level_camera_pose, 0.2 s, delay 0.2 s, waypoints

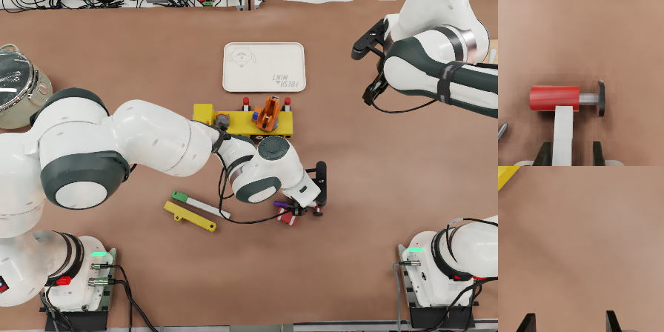R 333 773 491, 0 100 0, 71 0 70, 57. L 157 1008 246, 32 93 -15, -10 -13 -99, 36. Camera 1033, -1 94 35, 100 1 0
R583693373500600500571500570057 L539752311532593485490487401036

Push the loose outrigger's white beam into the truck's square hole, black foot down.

L540754313531594488489491401036
